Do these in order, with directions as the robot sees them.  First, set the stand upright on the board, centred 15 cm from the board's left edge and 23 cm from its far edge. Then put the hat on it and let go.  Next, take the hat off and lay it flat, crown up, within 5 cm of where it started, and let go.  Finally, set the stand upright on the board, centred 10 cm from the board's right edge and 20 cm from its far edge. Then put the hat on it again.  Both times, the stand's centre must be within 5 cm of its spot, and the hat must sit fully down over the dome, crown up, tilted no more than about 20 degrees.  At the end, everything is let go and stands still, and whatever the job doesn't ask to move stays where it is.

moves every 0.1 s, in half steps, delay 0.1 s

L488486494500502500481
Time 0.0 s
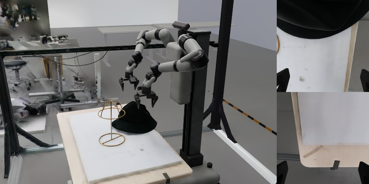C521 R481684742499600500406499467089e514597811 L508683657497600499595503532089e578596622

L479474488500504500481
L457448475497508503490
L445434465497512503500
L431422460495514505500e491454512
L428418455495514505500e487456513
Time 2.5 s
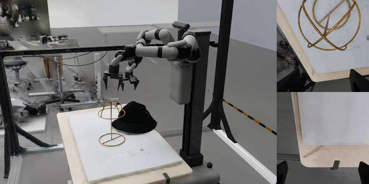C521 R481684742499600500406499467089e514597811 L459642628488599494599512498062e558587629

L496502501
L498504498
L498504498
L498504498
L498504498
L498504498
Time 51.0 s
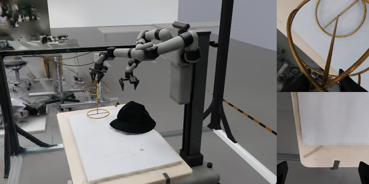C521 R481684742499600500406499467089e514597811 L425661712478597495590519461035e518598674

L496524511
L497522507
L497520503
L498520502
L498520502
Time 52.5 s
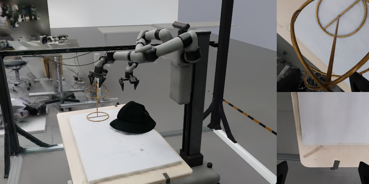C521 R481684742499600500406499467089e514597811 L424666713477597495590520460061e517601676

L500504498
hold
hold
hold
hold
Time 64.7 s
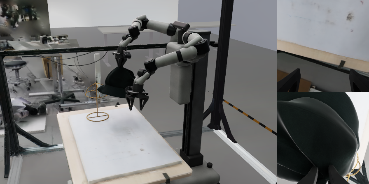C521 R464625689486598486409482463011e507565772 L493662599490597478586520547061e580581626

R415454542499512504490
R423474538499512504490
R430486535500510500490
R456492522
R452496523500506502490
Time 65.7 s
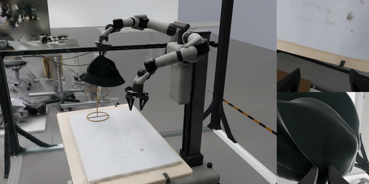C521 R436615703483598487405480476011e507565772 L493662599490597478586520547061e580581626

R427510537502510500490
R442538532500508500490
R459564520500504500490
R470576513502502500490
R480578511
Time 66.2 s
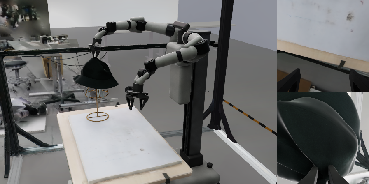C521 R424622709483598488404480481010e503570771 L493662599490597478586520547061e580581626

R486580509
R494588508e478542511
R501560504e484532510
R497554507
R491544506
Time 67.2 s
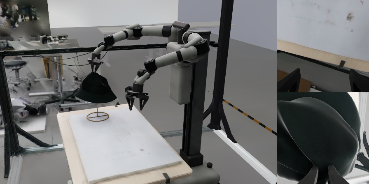C521 R422645710482598488404480482010e497581773 L493662599490597478586520547061e580581626

R499536504
R499528504
R498524502
R500522502
R500524502
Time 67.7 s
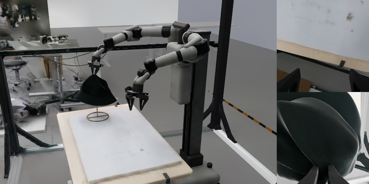C521 R422650710482598488403480483010e496583773 L493662599490597478586520547061e580581626

R500522500
R500524500
R500520500
R500516502
R498512502
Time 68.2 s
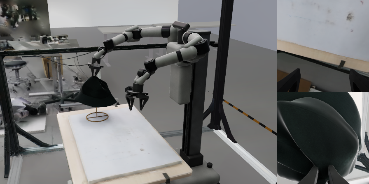C521 R422652710483598488403481483010e496585773 L493662599490597478586520547061e580581626

R498510500
R498512502
R498510502
R498510502
R500504500
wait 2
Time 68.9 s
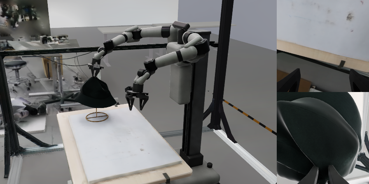C521 R422653710482598489404480482010e496585773 L493662599490597478586520547061e580581626

hold
R498496500500500500526
R500492500500500500526
R502490500500500500520
R500488500
R503474503500500500511
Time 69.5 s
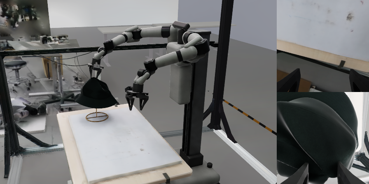C521 R422653710482598489404480482034e496584773 L493662599490597478586520547061e580581626

R507462503500500500511
R510442508500500498532
R515428511500502498526
R515422511500502500515
R516424509
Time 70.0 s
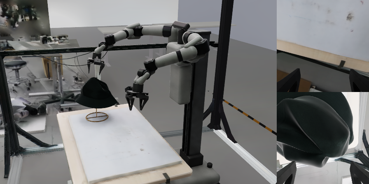C521 R424640712481598490404479481069e499579774 L493662599490597478586520547061e580581626

R514444507
R512460506
R509478502
R508490500
R506494501
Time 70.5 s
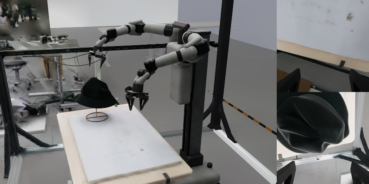C521 R425632713480598490404479481069e501574775 L493662599490597478586520547061e580581626

R506494499
R506494499
R506494499
R504496499
hold
hold
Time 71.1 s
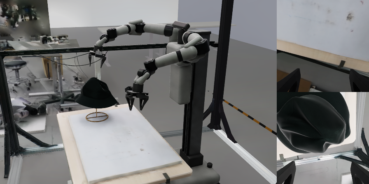C521 R426632713481598490404480482069e501574775 L493662599490597478586520547061e580581626

hold
hold
hold
hold
hold
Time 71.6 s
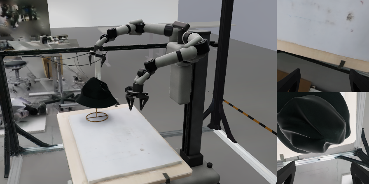C521 R426632713482598490404480482069e501574775 L493662599490597478586520547061e580581626

hold
hold
hold
hold
hold
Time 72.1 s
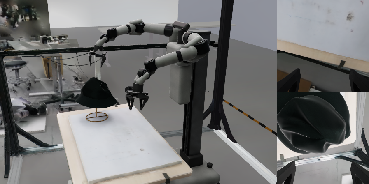C521 R426632713482598490404480482069e501574775 L493662599490597478586520547061e580581626

done
